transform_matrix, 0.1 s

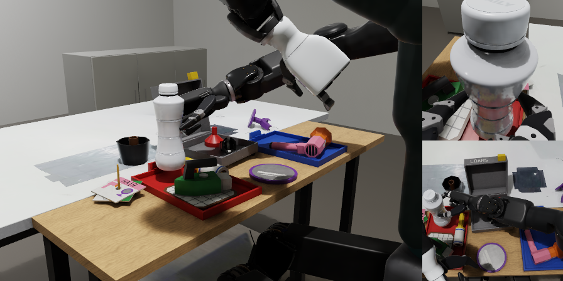R 480 211 126, -21 87 -44, 97 24 1, 49, tips 21 59 204, 17 128 203, 3 69 135, -20 76 137, -43 84 138. L 229 60 198, 24 -63 -74, -95 1 -32, 58, tips 5 76 186, 9 154 181, 20 97 133, 42 104 129, 65 111 125. Camera -164 746 349, 67 -68 -29, -72 -70 0
right matrix: -0.117 0.970 -0.212 0.480 0.428 0.242 0.871 0.211 0.896 0.011 -0.444 0.126; gripper: 0.049; thumb: 0.021 0.059 0.204; index: 0.017 0.128 0.203; middle: 0.003 0.069 0.135; ring: -0.020 0.076 0.137; little: -0.043 0.084 0.138
left matrix: -0.212 -0.947 0.241 0.229 -0.777 0.014 -0.630 0.060 0.593 -0.321 -0.738 0.198; gripper: 0.058; thumb: 0.005 0.076 0.186; index: 0.009 0.154 0.181; middle: 0.020 0.097 0.133; ring: 0.042 0.104 0.129; little: 0.065 0.111 0.125

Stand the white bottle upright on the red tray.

right matrix: -0.110 0.970 -0.215 0.479 0.429 0.242 0.870 0.213 0.896 0.004 -0.443 0.118; gripper: 0.000; index: 0.018 0.128 0.203
left matrix: -0.210 -0.947 0.243 0.229 -0.778 0.012 -0.628 0.060 0.592 -0.321 -0.739 0.198; gripper: 0.062; index: 0.009 0.153 0.181
